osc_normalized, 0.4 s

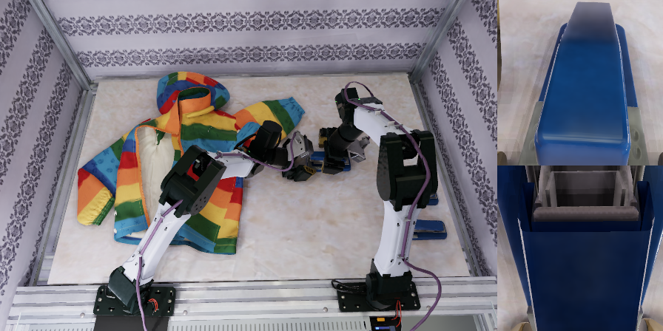R 396 -212 32, 1 32 -95, -100 2 0, 79. L 394 -178 11, 4 -93 -37, -100 -4 0, 66. Camera -150 8 953, 49 1 -87, -2 -100 -1

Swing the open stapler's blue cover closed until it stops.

[0.001, -0.100, -0.069, -0.312, -0.001, 0.015, -0.67, 0.041, 0.203, 0.135, 0.007, -0.001, -0.055, -0.76]
